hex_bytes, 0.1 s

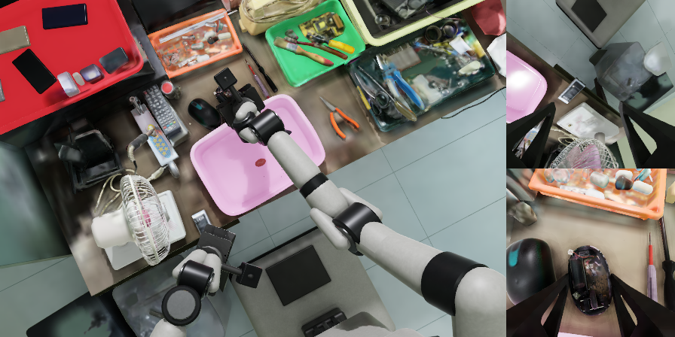R -61 1081 326, -37 79 49, 80 0 60, 57. L -92 959 -75, 2 100 -2, -33 -2 -94, 89. Camera 1102, 0 99 13, 100 0 0

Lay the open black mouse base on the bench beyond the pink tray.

7F68018037F17F98083E5800800800800800800002
